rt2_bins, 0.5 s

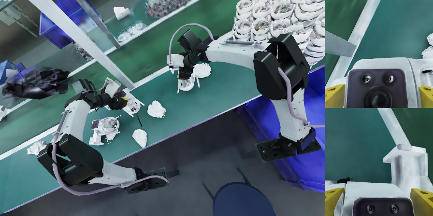R 478 -16 115, 40 50 -77, 91 -32 26, 69. L 424 317 153, 46 -40 -80, -81 -55 -19, 69. Camera 6 6 719, 43 18 -89, -22 -93 -29

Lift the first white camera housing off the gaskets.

0 123 148 114 130 130 200 178 139 165 112 120 119 147 179
